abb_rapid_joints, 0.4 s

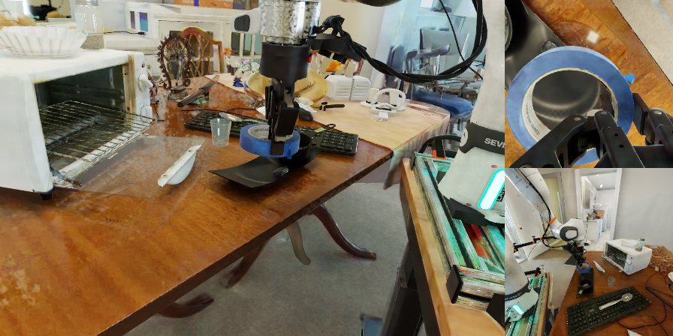R joints 19 -6 2 -157 -1 151 -4, 368 144 102, 0 0 -100, -44 90 0, 20. Camera 255 670 307, 25 -87 -42, -95 -31 6
MoveAbsJ [19.4,-5.9,1.8,-157.0,-1.4,151.2,-4.2], vmax, fine, tool0;
g_MoveTo 20.3;

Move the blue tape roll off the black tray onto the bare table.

MoveAbsJ [20.9,0.1,5.3,-150.3,-1.7,150.3,1.1], vmax, fine, tool0;
g_MoveTo 0.3;
